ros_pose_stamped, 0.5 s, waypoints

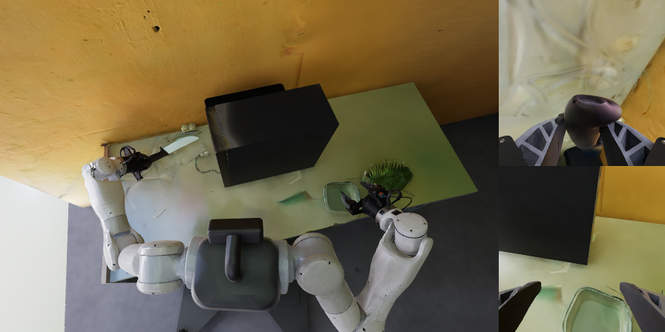R 248 -395 268, 74 33 -59, 41 -91 -1, 82. L 470 423 85, 52 -36 -78, 84 39 37, 28. Camera -47 -40 1197, 39 1 -92, -2 -100 -2
right_pose: {position: {x: 0.2483, y: -0.3953, z: 0.2683}, orientation: {x: -0.873, y: -0.184, z: -0.442, w: 0.096}}
right_gripper: {position: 0.0824}
left_pose: {position: {x: 0.4700, y: 0.4225, z: 0.0845}, orientation: {x: 0.551, y: 0.765, z: 0.003, w: 0.335}}
left_gripper: {position: 0.0283}

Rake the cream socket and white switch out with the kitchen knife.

left_pose: {position: {x: 0.4336, y: 0.4368, z: 0.0438}, orientation: {x: 0.433, y: 0.837, z: -0.111, w: 0.316}}
left_gripper: {position: 0.0000}
